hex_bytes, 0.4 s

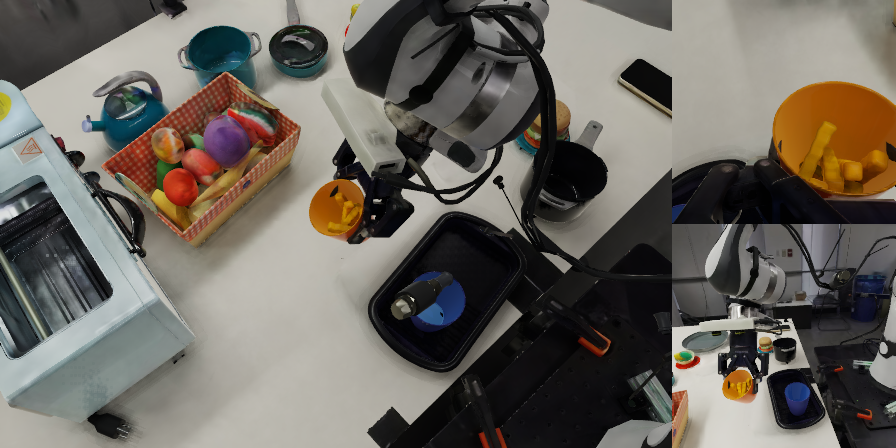R 7 623 327, -48 83 -29, -38 10 92, 72. Camera 766, 0 89 45, 100 1 0

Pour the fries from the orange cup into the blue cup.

4544C56498C05A0837A35
